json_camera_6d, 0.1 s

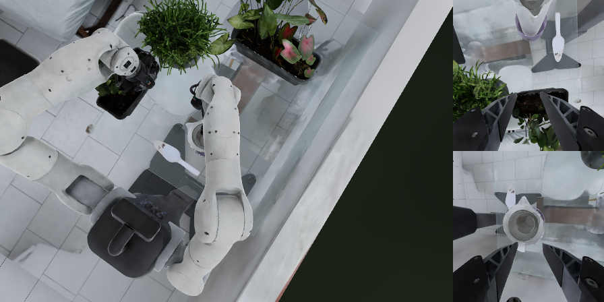R -45 -91 873, -12 23 97, 49 -83 26, 45. L -287 -252 875, 3 4 100, -67 74 -1, 43. Camera 1191, 0 -7 -100
{"right": {"position": [-0.045, -0.091, 0.873], "rotation": [-0.863, -0.505, 0.009, 0.489, -0.832, 0.262], "gripper": 0.045}, "left": {"position": [-0.287, -0.252, 0.875], "rotation": [0.744, 0.666, -0.048, -0.668, 0.744, -0.012], "gripper": 0.043}}

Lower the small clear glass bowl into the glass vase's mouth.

{"right": {"position": [-0.042, -0.092, 0.865], "rotation": [-0.862, -0.506, 0.014, 0.492, -0.832, 0.255], "gripper": 0.045}, "left": {"position": [-0.287, -0.252, 0.875], "rotation": [0.744, 0.667, -0.047, -0.668, 0.744, -0.011], "gripper": 0.043}}
